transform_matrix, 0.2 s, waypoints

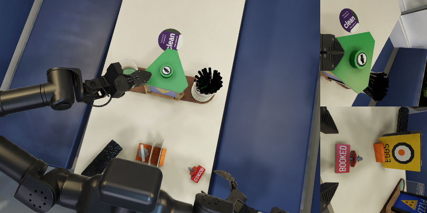R 101 -283 39, 33 79 -52, 93 -35 5, 94. L 449 52 231, 54 -61 -57, -74 -67 1, 0. Camera 166 -68 1259, 17 4 -98, 22 -98 -1
right matrix: 0.144 0.934 0.327 0.101 0.507 -0.353 0.786 -0.283 0.850 0.052 -0.524 0.039; gripper: 0.094
left matrix: 0.387 -0.744 0.545 0.449 -0.425 -0.668 -0.611 0.052 0.818 0.005 -0.575 0.231; gripper: 0.000

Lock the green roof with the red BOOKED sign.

right matrix: 0.135 0.935 0.327 0.106 0.505 -0.349 0.789 -0.269 0.853 0.058 -0.519 0.030
left matrix: 0.378 -0.752 0.540 0.449 -0.436 -0.659 -0.613 0.053 0.817 -0.004 -0.577 0.228
